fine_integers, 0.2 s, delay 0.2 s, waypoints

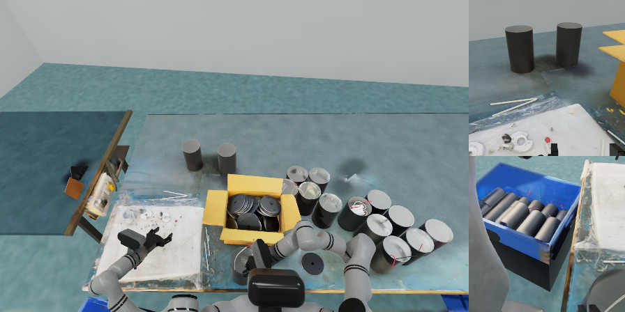R 182 58 157, -17 58 -80, 96 27 -1, 8. L 338 417 153, 77 -32 -56, -38 -92 0, 64. Camera -94 77 1181, 65 3 -76, 3 -100 -2
18245,5796,15688,-15574,-20557,-5120,815,33815,41686,15311,25747,-5141,13662,6420

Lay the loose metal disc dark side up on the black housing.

18335,5951,15791,-15550,-20549,-5174,2680,33815,41686,15311,25747,-5141,13662,6420
